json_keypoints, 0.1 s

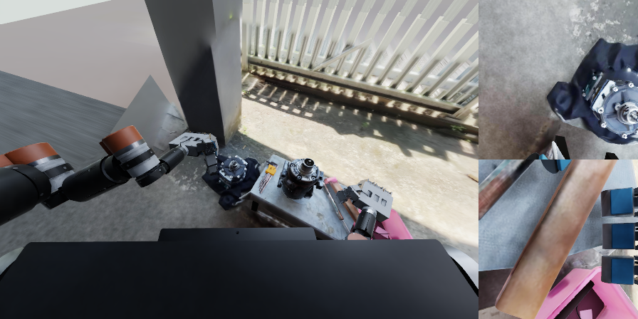R 427 -486 264, 3 11 -99, -23 97 10, 40, tips -101 -62 138, -101 -114 137, -76 -132 134, -49 -147 131. L 520 116 399, -32 -3 -95, 90 31 -31, 110, tips -103 46 145, -138 176 141, -109 192 140, -76 202 139. Base. Camera 129 -2 947, 61 -1 -79, -1 -100 0
{"right": {"points": [422.9, -499.5, 383.0, 433.8, -514.7, 260.8, 420.1, -456.9, 267.0], "thumb": [-100.9, -62.2, 138.0], "index": [-101.2, -114.3, 136.9], "middle": [-76.2, -132.2, 134.4], "ring": [-49.2, -147.0, 130.5]}, "left": {"points": [558.3, 119.8, 512.9, 578.3, 136.1, 378.8, 461.4, 95.4, 419.8], "thumb": [-102.6, 45.7, 144.6], "index": [-138.2, 176.4, 140.7], "middle": [-109.0, 192.5, 139.6], "ring": [-76.1, 201.9, 138.6]}, "base": [0.0, 0.0, 0.000]}

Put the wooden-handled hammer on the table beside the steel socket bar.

{"right": {"points": [422.5, -498.9, 383.2, 434.5, -518.6, 260.4, 418.7, -451.5, 267.7], "thumb": [-101.0, -61.2, 138.6], "index": [-104.8, -119.5, 139.2], "middle": [-79.6, -137.6, 136.7], "ring": [-52.4, -152.4, 132.9]}, "left": {"points": [558.4, 119.7, 513.0, 579.2, 136.5, 378.6, 460.5, 95.2, 420.3], "thumb": [-102.4, 46.4, 144.3], "index": [-138.1, 176.2, 140.7], "middle": [-108.6, 191.8, 139.7]}}
